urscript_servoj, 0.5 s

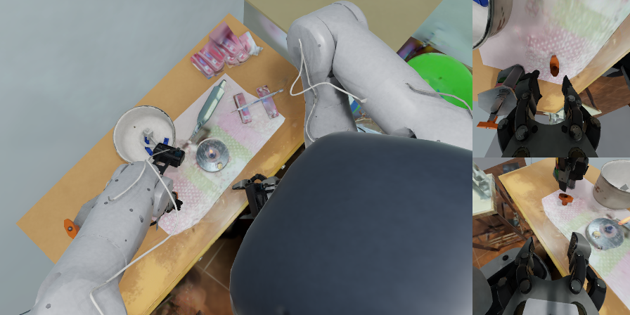R joints 1 -71 -75 -125 27 44 -69, 236 -38 162, 58 69 -44, 76 -64 0, 68. L joints -28 -91 57 -88 -25 -8 -35, 383 65 163, 0 -1 -100, -95 -30 0, 40. Camera 198 25 1087, 12 -16 -98, -80 -59 0
servoj([0.0117, -1.2347, -1.3139, -2.1843, 0.4712, 0.7753, -1.2123]) # right
rq_move(111) # right
servoj([-0.4886, -1.5823, 1.0018, -1.5425, -0.4331, -0.1339, -0.6127]) # left
rq_move(171) # left

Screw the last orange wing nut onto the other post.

servoj([-0.4627, -1.6004, 0.9902, -1.5372, -0.4794, -0.0687, -0.6225]) # left
